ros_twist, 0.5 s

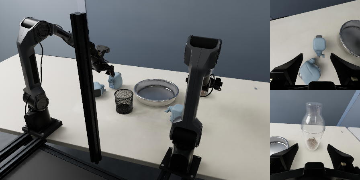R 452 -325 120, 91 3 -42, 3 -100 0, 98. L 397 180 116, 59 -16 -79, -27 -96 0, 91. Camera -594 -331 649, 82 28 -50, 33 -94 0

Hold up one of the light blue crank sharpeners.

right_twist: {linear: {x: 0.000, y: -0.002, z: 0.000}, angular: {x: 0.00, y: 0.00, z: -0.01}}
right_gripper: {position: 0.100}
left_twist: {linear: {x: 0.001, y: -0.001, z: 0.002}, angular: {x: 0.00, y: 0.00, z: 0.00}}
left_gripper: {position: 0.090}
